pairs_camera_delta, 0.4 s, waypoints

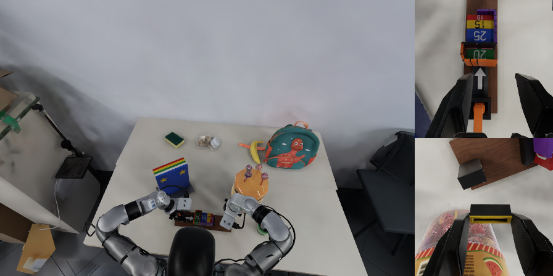R 102 330 953, -9 50 86, -89 -43 16, 36. L -90 329 906, 57 57 58, -10 76 -65, 40. Camera 1030, 3 -64 -77

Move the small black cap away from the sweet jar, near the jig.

R: position x=+13 y=+22 z=-34 rotation rx=-11.2 ry=+2.5 rz=+25.2 grip=-36 | L: position x=+0 y=+0 z=+0 rotation rx=+0.1 ry=+0.0 rz=+0.0 grip=-1
